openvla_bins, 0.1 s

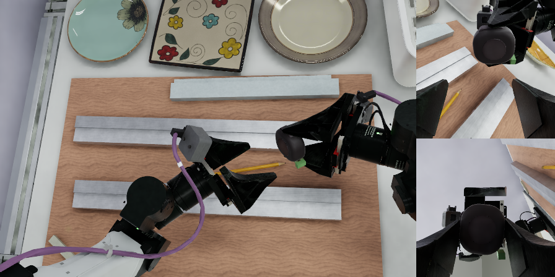R 143 2 705, -86 -26 43, 14 70 70, 55. L 79 36 716, 82 -56 9, 45 55 -70, 83. Camera 841, -15 -28 -95

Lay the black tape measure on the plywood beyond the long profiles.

128 128 128 128 128 128 101 127 129 128 128 128 128 222
